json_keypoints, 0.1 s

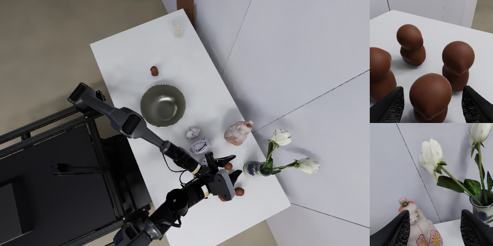R 432 -218 312, 95 10 -30, 0 -95 -30, 48. L 385 -285 42, 47 -80 -37, -86 -51 0, 54. Camera 279 -163 953, 10 21 -97, 91 -41 0
{"right": {"points": [318.6, -229.6, 347.9, 432.4, -185.8, 321.7, 432.3, -250.5, 301.3]}, "left": {"points": [328.4, -189.0, 85.7, 352.9, -304.0, 41.6, 416.8, -266.5, 41.5]}}

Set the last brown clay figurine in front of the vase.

{"right": {"points": [318.6, -229.6, 347.8, 432.4, -186.0, 321.6, 432.3, -250.3, 301.3]}, "left": {"points": [318.3, -167.2, 117.8, 342.2, -283.1, 75.2, 407.3, -245.1, 75.0]}}
